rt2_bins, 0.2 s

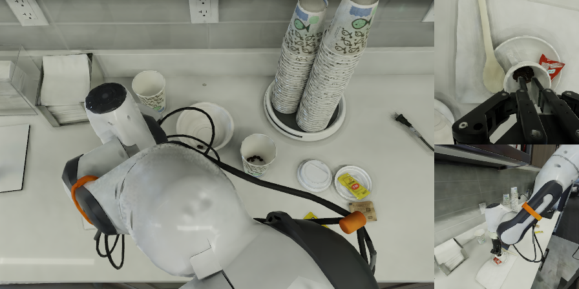R 508 394 62, 0 0 -100, -41 91 0, 15. Camera 204 157 893, 44 7 -89, 14 -99 -1

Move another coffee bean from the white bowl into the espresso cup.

0 130 127 144 128 128 126 191
